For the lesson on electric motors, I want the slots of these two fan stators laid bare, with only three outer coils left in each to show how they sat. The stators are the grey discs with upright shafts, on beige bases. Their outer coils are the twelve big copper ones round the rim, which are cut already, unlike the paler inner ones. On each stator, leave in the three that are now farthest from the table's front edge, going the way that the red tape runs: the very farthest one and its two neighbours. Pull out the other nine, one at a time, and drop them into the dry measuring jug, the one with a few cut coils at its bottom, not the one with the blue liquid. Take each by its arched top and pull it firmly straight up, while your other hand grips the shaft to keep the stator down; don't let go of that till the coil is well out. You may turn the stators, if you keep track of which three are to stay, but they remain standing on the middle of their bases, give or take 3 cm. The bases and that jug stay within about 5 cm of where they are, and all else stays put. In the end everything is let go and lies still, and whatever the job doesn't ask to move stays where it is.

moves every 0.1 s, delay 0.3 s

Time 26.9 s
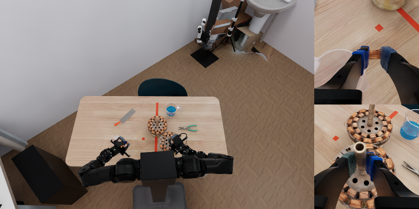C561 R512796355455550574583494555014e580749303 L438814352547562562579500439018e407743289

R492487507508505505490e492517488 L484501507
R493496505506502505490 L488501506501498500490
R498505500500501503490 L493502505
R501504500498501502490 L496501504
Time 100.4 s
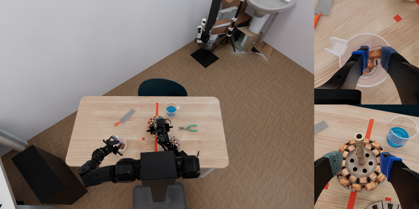C561 R494794383489556582599497515055e538780306 L427815354544563564581502442019e407744289

R501498502e489502491 L496506501
R501499501e488502490 L498506501
R499501499 L499507501
R499501499 L501505500
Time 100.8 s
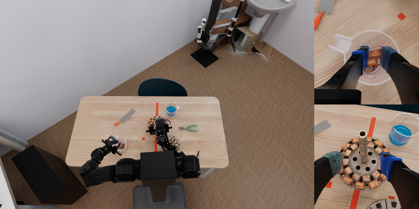C561 R493794382489556582599497515055e536781304 L426817354544563564581502442019e408745290

L501503500
hold
hold
hold
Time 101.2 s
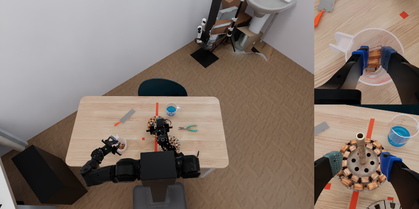C561 R493794382489556582599499515055e534781303 L425818355544563564582502442019e408747290

hold
hold
hold
hold
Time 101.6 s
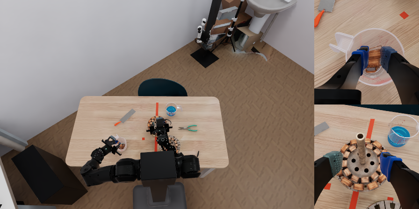C561 R493794382489556582599499514055e534781303 L425818355544563564582502442019e408747290

R499504504501500500489 L500500500499499500514
R497507508501500500489 L500500500499499500514
R496511513499500500493 L500500500500500500507
R495510516
R497506516 L503495501
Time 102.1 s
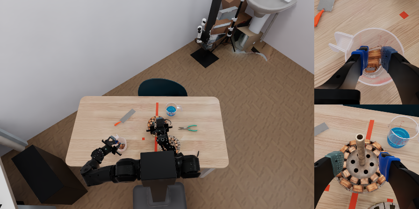C561 R493796383489556582599498514048e534781303 L425818355544563564582502443025e408747290

R497504514 L506490502
R498502510501500500480 L513489505500503499500
R499500507501500500480 L517491508501504500500
R499499504501500501464 L522494511501505500500
